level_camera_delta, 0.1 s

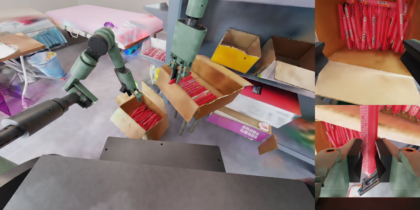R 77 292 374, -10 99 1, 62 7 -78, 14. L -135 479 426, 16 99 -4, -74 14 65, 75. Base. Head 5 52. Camera 876, 0 79 62, 100 0 0

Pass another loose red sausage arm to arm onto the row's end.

R550496493484509493486 L497538494503503513501 B500500500 E499499
